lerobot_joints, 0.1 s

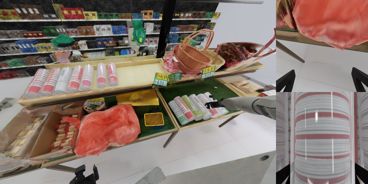R joints -32 -82 91 42 -104 -12 28, 319 -948 109, 45 -18 -87, -36 -93 1, 78. L joints -37 9 5 -121 3 33 0, 376 294 130, 78 6 -62, -2 -99 -12, 89. Torso joints -275. Base. Head -28 42. Camera 177 27 858, 65 -35 -67, -47 -88 0
{"right_j1.pos": -32.2, "right_j2.pos": -82.0, "right_j3.pos": 90.6, "right_j4.pos": 41.8, "right_j5.pos": -103.6, "right_j6.pos": -12.1, "right_j7.pos": 27.7, "right_grip.pos": 87, "left_j1.pos": -37.1, "left_j2.pos": 8.9, "left_j3.pos": 4.7, "left_j4.pos": -121.4, "left_j5.pos": 2.7, "left_j6.pos": 33.3, "left_j7.pos": -0.1, "left_grip.pos": 99, "t1.pos": -275.0, "forward.pos": 0.0, "left.pos": 0.0, "turn_left.pos": 0.0, "pan.pos": -28.0, "tilt.pos": 42.2}

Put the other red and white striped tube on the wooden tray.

{"right_j1.pos": -33.3, "right_j2.pos": -86.4, "right_j3.pos": 90.3, "right_j4.pos": 48.0, "right_j5.pos": -102.4, "right_j6.pos": -13.7, "right_j7.pos": 27.4, "right_grip.pos": 78, "left_j1.pos": -37.1, "left_j2.pos": 8.9, "left_j3.pos": 4.7, "left_j4.pos": -121.4, "left_j5.pos": 2.7, "left_j6.pos": 33.3, "left_j7.pos": -0.1, "left_grip.pos": 99, "t1.pos": -275.0, "forward.pos": 0.0, "left.pos": 0.0, "turn_left.pos": 0.0, "pan.pos": -28.0, "tilt.pos": 42.2}
